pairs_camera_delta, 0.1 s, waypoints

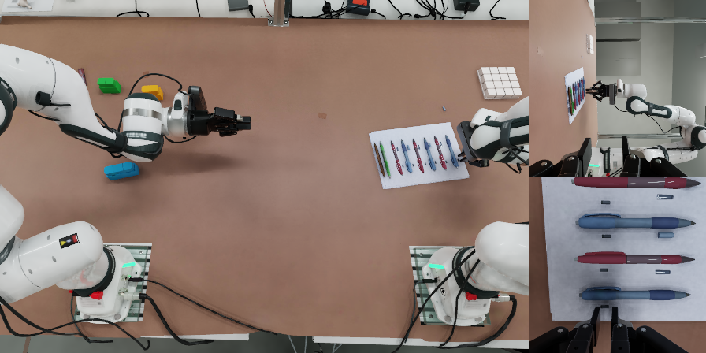R 687 -67 1091, 0 32 95, -13 -94 31, 16. L -53 -159 942, 100 1 0, 0 -32 -95, 36. Camera 1038, 0 -32 -95

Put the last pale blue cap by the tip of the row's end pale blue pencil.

R: position x=-4 y=-71 z=-2 rotation rx=-0.2 ry=-0.4 rz=-0.5 grip=+22 | L: position x=+1 y=+0 z=+0 rotation rx=+0.0 ry=+0.2 rz=+0.3 grip=+1
